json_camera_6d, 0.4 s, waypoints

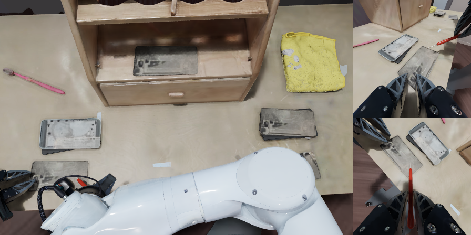R -199 191 739, -23 7 97, 63 -75 20, 11. L -381 160 788, 59 -21 78, 59 77 -23, 19. Camera 835, 2 -30 -96
{"right": {"position": [-0.199, 0.191, 0.739], "rotation": [-0.746, -0.653, -0.130, 0.626, -0.754, 0.199], "gripper": 0.011}, "left": {"position": [-0.381, 0.160, 0.788], "rotation": [0.552, -0.598, -0.581, 0.590, 0.773, -0.235], "gripper": 0.019}}

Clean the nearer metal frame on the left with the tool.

{"right": {"position": [-0.199, 0.190, 0.738], "rotation": [-0.749, -0.648, -0.135, 0.622, -0.759, 0.192], "gripper": 0.000}, "left": {"position": [-0.380, 0.155, 0.784], "rotation": [0.550, -0.592, -0.589, 0.589, 0.775, -0.229], "gripper": 0.019}}
